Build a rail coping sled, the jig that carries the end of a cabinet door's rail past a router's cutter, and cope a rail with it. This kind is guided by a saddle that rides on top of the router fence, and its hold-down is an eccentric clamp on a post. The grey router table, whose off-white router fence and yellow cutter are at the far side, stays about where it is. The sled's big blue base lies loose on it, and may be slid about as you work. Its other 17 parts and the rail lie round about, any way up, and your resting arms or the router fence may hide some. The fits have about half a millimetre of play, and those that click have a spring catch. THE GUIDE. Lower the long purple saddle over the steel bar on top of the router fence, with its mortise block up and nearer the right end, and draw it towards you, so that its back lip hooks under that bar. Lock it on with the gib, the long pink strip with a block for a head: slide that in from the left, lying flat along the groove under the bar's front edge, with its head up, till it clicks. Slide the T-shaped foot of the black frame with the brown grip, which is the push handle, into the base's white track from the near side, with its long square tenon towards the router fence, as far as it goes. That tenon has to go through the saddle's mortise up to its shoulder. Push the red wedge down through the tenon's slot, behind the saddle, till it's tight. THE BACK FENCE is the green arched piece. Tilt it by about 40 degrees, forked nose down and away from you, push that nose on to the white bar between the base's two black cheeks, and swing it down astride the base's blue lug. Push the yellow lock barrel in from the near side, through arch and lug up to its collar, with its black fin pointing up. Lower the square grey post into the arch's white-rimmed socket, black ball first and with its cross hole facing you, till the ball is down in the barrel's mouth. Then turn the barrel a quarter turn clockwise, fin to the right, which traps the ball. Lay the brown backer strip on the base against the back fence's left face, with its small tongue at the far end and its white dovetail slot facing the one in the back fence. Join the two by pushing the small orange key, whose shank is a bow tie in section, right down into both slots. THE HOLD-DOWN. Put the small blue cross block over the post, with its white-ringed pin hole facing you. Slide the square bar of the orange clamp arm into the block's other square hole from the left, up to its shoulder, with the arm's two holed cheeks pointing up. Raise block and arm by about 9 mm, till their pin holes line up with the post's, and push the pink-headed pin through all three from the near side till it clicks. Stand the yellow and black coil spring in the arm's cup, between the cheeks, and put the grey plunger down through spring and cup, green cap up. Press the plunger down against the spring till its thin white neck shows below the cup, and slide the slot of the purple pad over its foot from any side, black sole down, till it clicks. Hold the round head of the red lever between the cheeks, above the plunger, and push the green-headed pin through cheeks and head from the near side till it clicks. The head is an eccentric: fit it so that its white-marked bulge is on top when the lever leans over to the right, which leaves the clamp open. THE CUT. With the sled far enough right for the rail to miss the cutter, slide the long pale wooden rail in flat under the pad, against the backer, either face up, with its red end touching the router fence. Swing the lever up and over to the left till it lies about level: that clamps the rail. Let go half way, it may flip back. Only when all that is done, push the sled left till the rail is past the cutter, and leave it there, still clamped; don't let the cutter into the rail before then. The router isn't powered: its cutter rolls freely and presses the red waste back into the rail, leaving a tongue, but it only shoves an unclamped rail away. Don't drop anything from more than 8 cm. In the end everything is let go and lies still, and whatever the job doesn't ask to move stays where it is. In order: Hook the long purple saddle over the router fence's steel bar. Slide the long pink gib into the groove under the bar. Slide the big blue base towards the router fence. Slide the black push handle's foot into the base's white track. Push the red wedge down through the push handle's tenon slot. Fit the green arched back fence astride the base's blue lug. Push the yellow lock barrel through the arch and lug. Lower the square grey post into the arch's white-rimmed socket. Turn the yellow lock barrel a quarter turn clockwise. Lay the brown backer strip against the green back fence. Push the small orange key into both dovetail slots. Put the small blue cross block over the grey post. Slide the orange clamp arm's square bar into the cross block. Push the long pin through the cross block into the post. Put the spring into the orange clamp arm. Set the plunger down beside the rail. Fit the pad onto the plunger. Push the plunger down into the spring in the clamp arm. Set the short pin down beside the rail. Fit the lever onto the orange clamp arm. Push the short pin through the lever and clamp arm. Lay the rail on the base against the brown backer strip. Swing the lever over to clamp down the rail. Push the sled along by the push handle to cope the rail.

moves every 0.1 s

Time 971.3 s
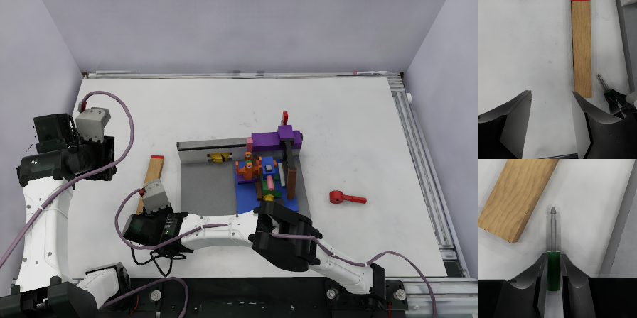C558 R446737342472567569593501537014 L418691360510577563599501483044

R504508501
R500500500500500500490
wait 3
R500500500500500500523
R500500500500500500523
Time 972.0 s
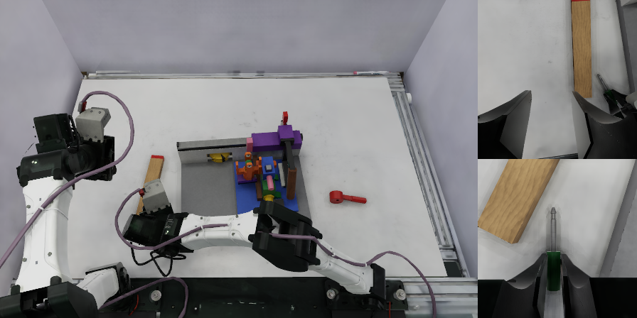C558 R446737342472567569593502537024 L418691360510577563599501483044

R500500500500500500521
hold
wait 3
R503492496
R504483492
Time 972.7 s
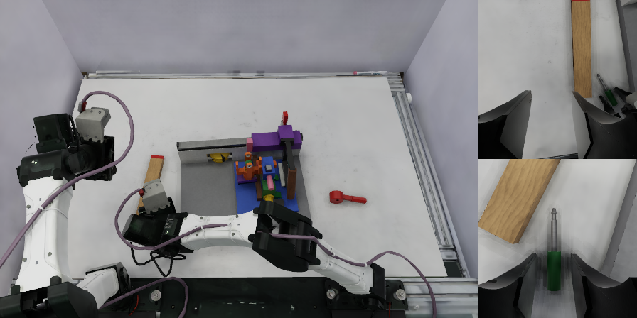C558 R446737342472567569593501537035 L418691360510577563599501483044

R507472487
R509461482
R517449492497504501500
R523437505496508504500
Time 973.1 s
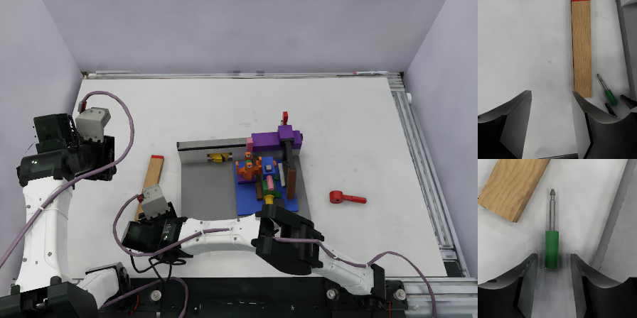C558 R449735338474569568592497538035 L418691360510577563599501483044

R534429521493514506523
R527439522494513507523
R533439527492515507517
R539442525490517507500
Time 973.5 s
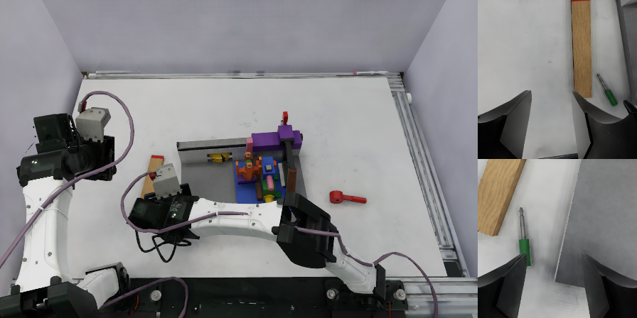C558 R458722345482572567596499527058 L418691360510577563599501483044

R548441524487519507500
R550441523487520508500
R548443520488519509500
R545449514489517509500
